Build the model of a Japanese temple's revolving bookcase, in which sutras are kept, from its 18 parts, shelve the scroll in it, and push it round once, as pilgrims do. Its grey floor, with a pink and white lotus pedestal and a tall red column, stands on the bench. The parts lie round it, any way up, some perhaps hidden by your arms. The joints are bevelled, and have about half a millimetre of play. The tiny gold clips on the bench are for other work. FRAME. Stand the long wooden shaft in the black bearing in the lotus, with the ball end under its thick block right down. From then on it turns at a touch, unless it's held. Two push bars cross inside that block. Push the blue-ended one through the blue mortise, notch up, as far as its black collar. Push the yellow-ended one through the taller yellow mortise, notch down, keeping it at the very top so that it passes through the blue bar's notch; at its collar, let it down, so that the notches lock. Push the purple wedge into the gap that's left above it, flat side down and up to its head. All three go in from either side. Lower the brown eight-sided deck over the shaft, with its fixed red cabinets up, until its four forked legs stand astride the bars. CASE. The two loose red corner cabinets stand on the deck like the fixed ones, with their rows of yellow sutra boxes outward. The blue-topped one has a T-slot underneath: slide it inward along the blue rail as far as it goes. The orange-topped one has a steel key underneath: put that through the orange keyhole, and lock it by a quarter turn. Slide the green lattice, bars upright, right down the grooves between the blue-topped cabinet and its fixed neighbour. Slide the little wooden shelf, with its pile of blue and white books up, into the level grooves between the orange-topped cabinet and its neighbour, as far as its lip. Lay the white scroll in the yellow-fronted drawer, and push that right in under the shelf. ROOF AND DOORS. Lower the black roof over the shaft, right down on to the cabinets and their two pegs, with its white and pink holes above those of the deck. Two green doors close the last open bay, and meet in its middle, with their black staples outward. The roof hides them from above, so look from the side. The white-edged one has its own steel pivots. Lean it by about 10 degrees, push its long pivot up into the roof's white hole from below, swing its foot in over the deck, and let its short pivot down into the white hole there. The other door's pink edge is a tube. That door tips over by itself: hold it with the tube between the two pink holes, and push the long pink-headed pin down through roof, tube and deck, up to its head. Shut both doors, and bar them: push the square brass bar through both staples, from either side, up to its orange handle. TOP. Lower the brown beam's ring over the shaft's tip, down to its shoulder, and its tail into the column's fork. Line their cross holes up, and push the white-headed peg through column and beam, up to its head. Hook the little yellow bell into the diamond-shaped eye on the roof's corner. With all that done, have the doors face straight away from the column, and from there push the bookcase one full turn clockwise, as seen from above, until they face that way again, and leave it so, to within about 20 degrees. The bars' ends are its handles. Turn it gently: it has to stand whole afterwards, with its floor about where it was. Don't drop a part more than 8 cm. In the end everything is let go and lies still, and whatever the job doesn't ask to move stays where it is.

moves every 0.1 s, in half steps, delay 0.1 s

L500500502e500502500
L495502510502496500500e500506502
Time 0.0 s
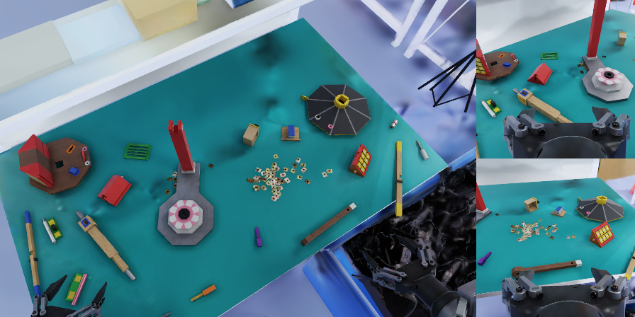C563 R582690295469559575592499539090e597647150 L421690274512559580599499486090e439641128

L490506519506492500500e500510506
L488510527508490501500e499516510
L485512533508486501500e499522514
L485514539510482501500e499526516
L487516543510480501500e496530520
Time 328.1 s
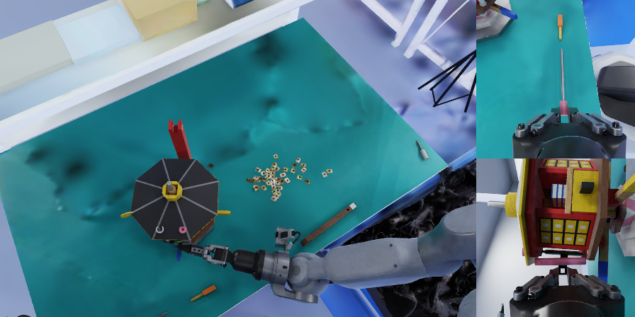C563 R467693292402498519500600510013e609636281 L437714244540589523549500413012e389601150

R500504506494500500490
R499500510492500499490
R501500512492500499490
R501500510
R503500510496502500490
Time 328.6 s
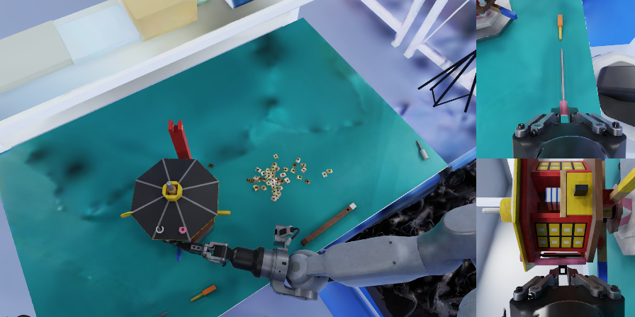C563 R467694293402499519499600504013e609636281 L437714244540589523549500413012e389601150

R503500514
R503500510
R502500506
hold
hold
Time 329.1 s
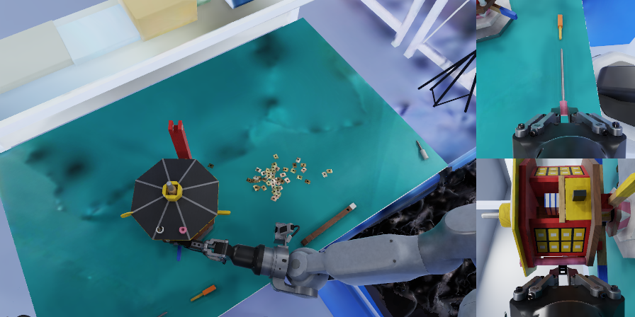C563 R467694295402499519499600502013e609636281 L437714244540589523549500413012e389600150

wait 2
L477490512509504513490
L454478526520510524490
L445468536524512528490
L445466538524514530490
L468478526515508517490
L470476526513508517490
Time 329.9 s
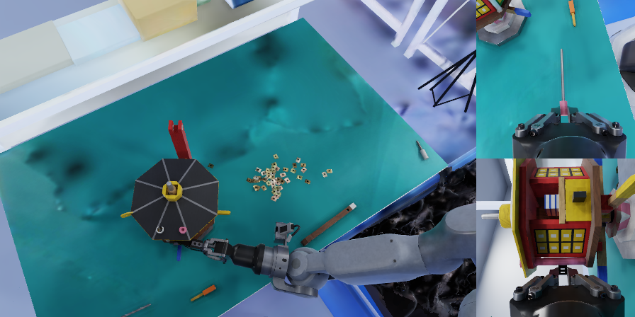C563 R467694295402499520500600502013e609636281 L426708250525591534539523411012e393598145

L457468535518514526490
L452458544522518530490
L456456543522520528490
L460452545520520528490
L462452545520520528490
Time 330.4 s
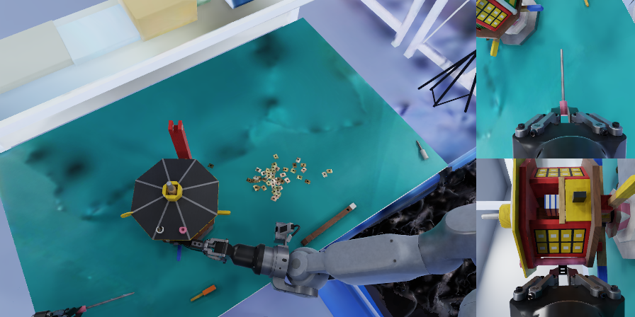C563 R467694295402499520500600502013e609636281 L415700259510588546519544412012e396597142

L472450548520522528490
L476450548518524528490
L484448549518526528490
L488446551518526526490
L498446550518526524490
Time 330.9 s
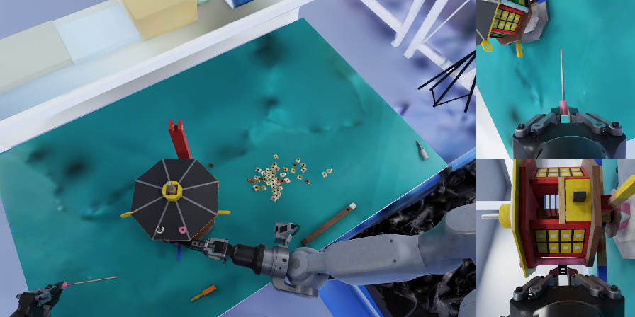C563 R467694295402499520500600502013e609636281 L408687271500581559489558420012e396596142

L500446550518526526490
L508448549518528524490
L514446549516530523490
L520448548516530523490
L526448548516530523490
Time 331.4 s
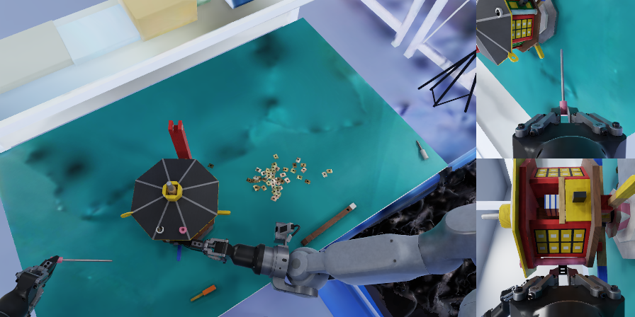C563 R467694295402499520500600502013e609636281 L409674283499571570457563435012e395596143

L531450545516530521490
L535450543516532521490
L539454539514532521490
L543454538515532519490
L549456536515532519490
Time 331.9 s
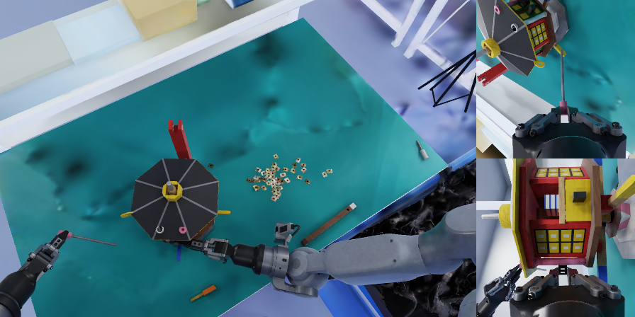C563 R467694295402499520500600502013e609636281 L417663293507562578431559459012e391597147

L550458532515532519490
L556460529515534519490
L554462526515534519490
L558464523515534517490
L561468519515534517490
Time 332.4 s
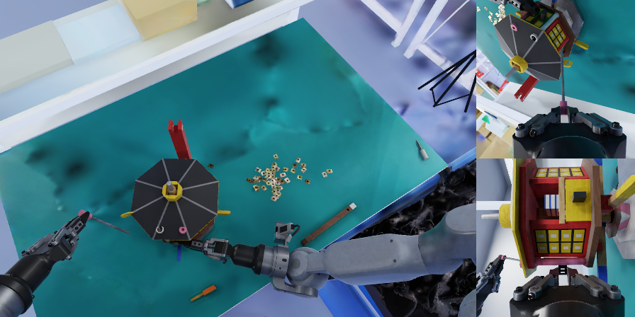C563 R467694295402499520500600502013e609636281 L431653300520555581413549489012e387598153

L561472513513534519490
L561472511513534519490
L563472509513534517490
L564476505513534517490
L562478503513534517490
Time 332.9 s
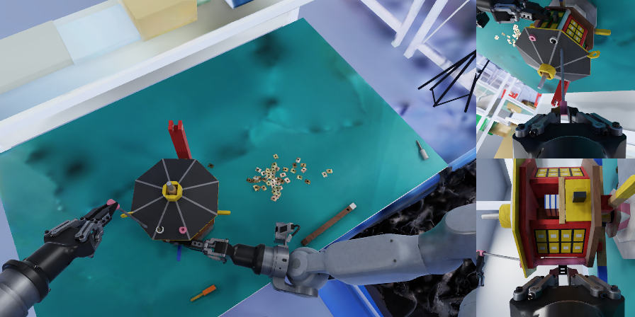C563 R467694295402499520500600502013e609636281 L446647302536551578408533521012e382600160

L562480499513534517490
L560482497513534517490
L561484493513534517490
L557486490513534517490
L557488488515534517490
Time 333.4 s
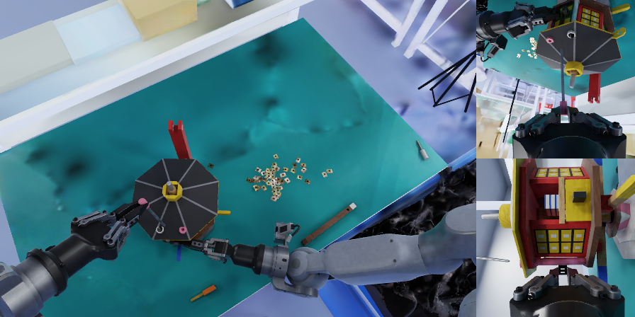C563 R467694295402499520500600502013e609636281 L462643301551549571415516551012e378600169

L553490488513532517490
L547492488511530515490
L531492492509522511490
L512508499504508504490
L504518502
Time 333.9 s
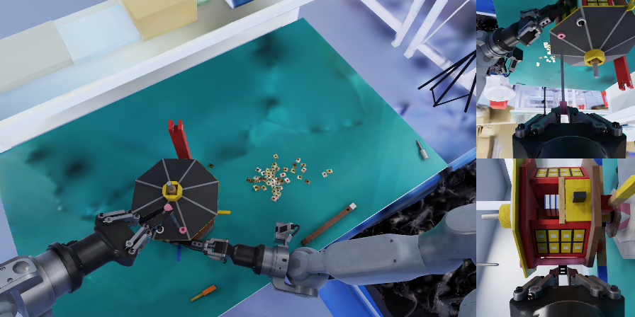C563 R467694295402499520500600502013e609636281 L473641298561550562428500570012e376601176

L502524500
L500516498
L500514500
L500512500
L500514500
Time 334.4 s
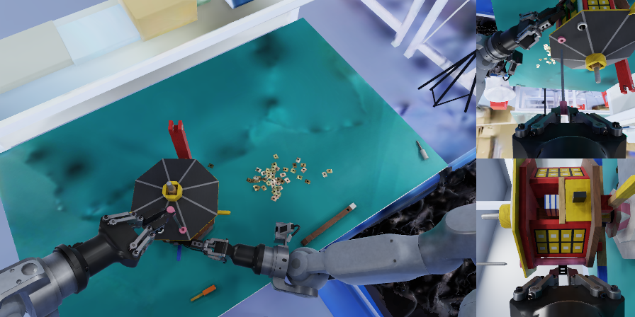C563 R467694295402499520500600502013e609636281 L473645298561550562429500570012e375600177

L500514502
L500514502
L498514502
L498510500
L500506500
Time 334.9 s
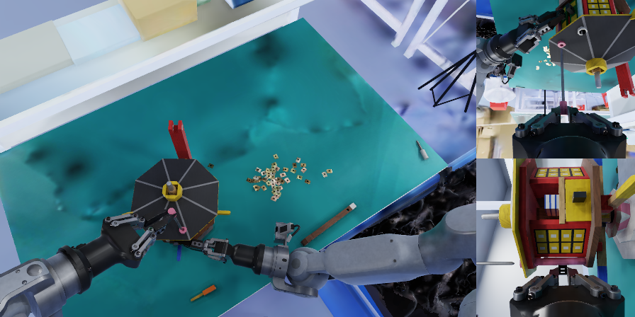C563 R467694295402499520500600502013e609636281 L473647298561550562429500570012e375600178

hold
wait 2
L502502500502500500490
L504504500
L504504498
hold
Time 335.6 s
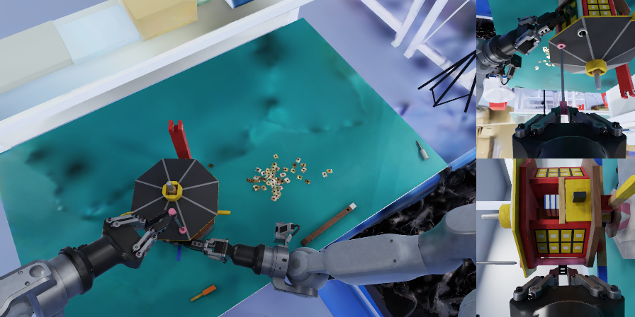C563 R467694295402499520500600502013e609636281 L473648298561549562428500570012e375600178

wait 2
L500504500502500502490
L500508500
L500512500
L500514500
L498516502
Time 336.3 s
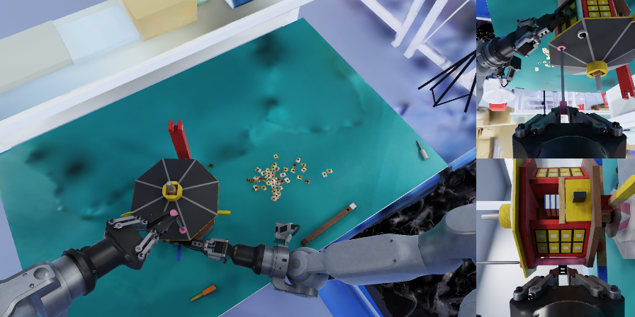C563 R467694295402499520500600502013e609636281 L473650298560549563429499570012e375600178

L498516502
L498512502
L498510500
L498510500
L498514502
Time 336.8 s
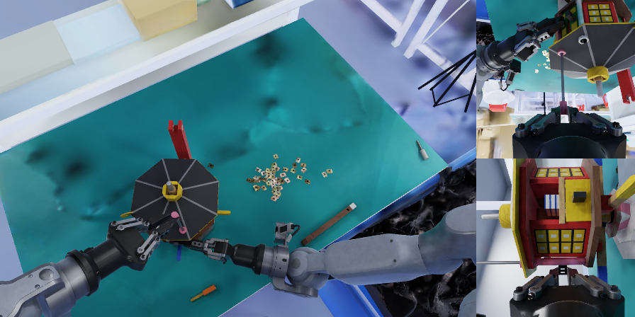C563 R467694295402499520500600502013e609636281 L473653298560549563429499570012e375599179

L498514502
L498508502
hold
hold
hold
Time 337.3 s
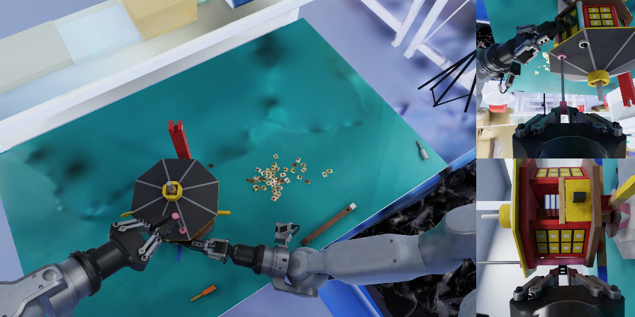C563 R467694295402499520500600502013e609636281 L473655298560549563429499570012e375599180

R498500498
R494500498
R494500498
R496500498
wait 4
L500504498
L500510498498502498490
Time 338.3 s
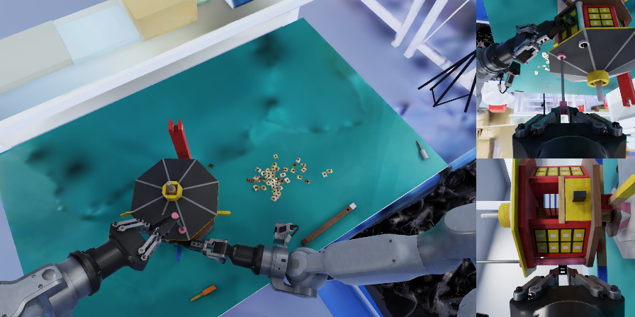C563 R467694295402499520500600502013e609636282 L473655298560549563428499570012e374599180

L500514498
L498514500
L500508498
L500510500
L500512500
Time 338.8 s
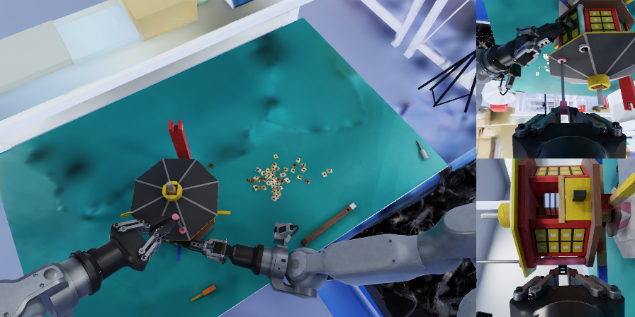C563 R466694295402499520500600502013e609636282 L473657298561549562429500570012e374599181

L500510498
L500504498
hold
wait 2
L500512500
L500522500
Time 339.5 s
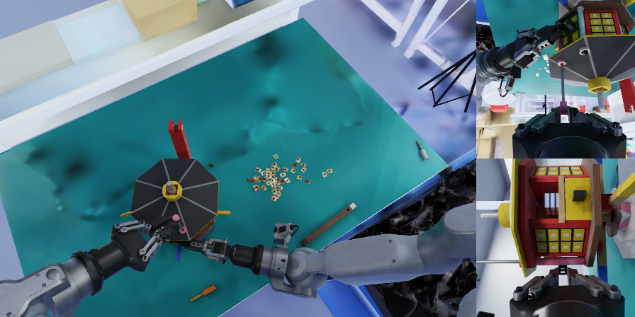C563 R466694295402499520500600502013e609636282 L473658298561549562429500570012e374599181

L500532500
L498534500
L498536500
L500536500
L500536500
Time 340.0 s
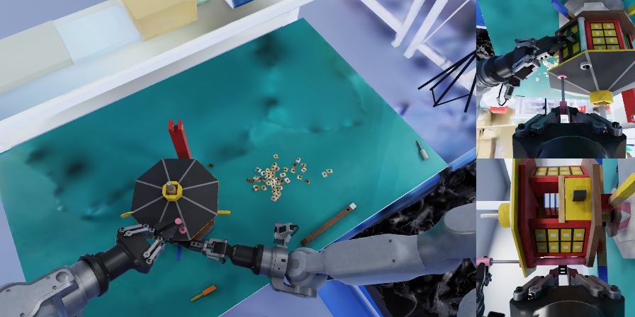C563 R466694295402499520500600502013e609636282 L473666298561549562429500571012e373599185

L498534500
L498524500
L498520500
L498518500
L498518498
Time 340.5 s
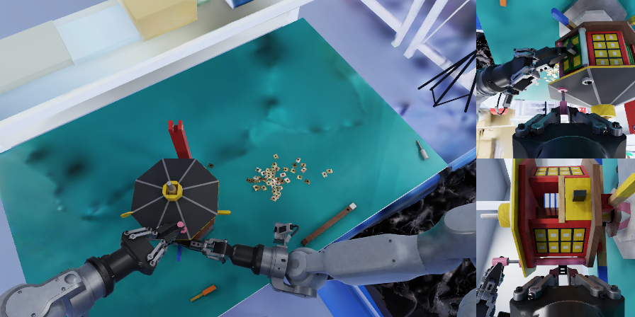C563 R467694295402499520500600502013e609636282 L473672299561549562429500571012e373600188

L498514498
L500512500
L500514500
L498510500
L498510500
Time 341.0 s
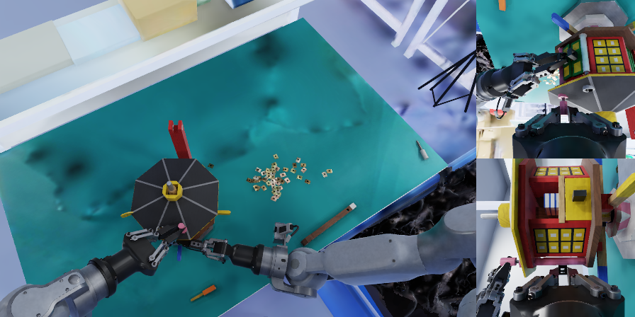C563 R467694295402499520500600502013e609636282 L473674299561549562429500570012e372600190

L500512500
L498512500
L498506498
hold
hold
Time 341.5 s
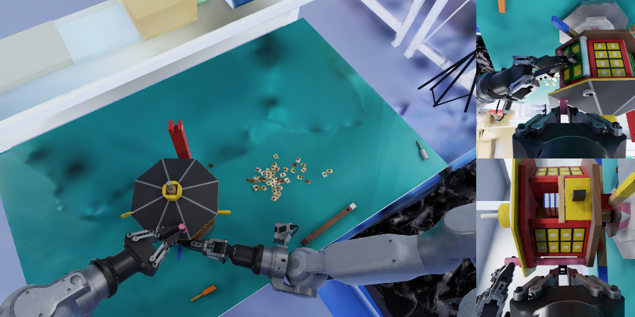C563 R467694295402499520500600502013e609637281 L473676299561549562429500570012e372600191

hold
R498500502500510500490
R498500504500520500490
R496500504498526502490
R496498504498526502490
R498500502498516500490
Re505512488
